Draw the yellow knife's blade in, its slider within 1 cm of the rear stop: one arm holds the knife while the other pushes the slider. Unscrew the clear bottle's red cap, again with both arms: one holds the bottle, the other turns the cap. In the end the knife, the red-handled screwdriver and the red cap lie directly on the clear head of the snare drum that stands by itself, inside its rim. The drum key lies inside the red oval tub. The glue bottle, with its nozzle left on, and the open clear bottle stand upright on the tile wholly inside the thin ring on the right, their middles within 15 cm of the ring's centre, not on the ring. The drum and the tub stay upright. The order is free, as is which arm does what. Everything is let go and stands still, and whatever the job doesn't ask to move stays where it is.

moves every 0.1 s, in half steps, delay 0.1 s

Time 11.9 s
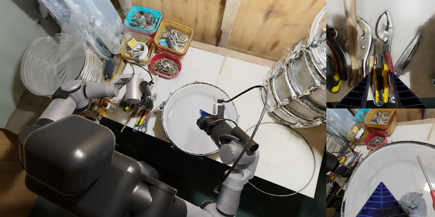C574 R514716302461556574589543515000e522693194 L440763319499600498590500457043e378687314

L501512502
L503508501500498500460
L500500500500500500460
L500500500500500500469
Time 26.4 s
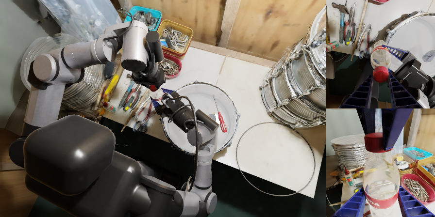C574 R463702321429517568569500572055e507708211 L466682318500600501600500491031e404623314

R502504499 L500498500500418500490
L500498500500414500490
R502504499 L500498500500416500490
R502504499 L500498500502416499490
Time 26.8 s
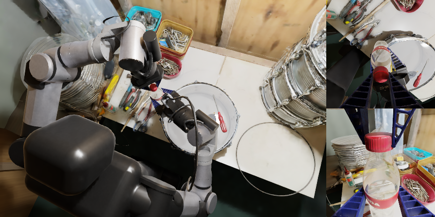C574 R463702321429517568569500572054e507708211 L466681318499600500591501542032e402621314

R502504499 L500498500502414499490
R502504499 L499498498502414499490
R502504499 L499498498500414500490
L501500497500416500490e497504504
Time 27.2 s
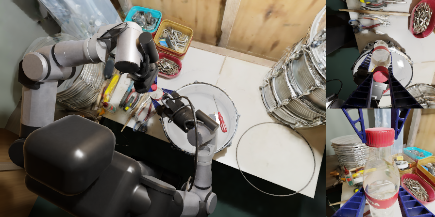C574 R463703321429517568569500572054e507708211 L466681318500600500537500593032e400618314

L501500497500416500490e500506504
L501496497500416500490
L501488497500416500490
L501486497500432500490
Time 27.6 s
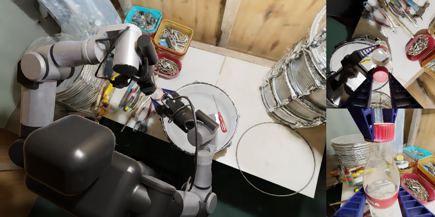C574 R463703321429518568569500572054e507708211 L466679318500600500473500596032e399617314

L502488499500448500490
L502496499500474500490e505508502
L502500499e505514506
L502506495
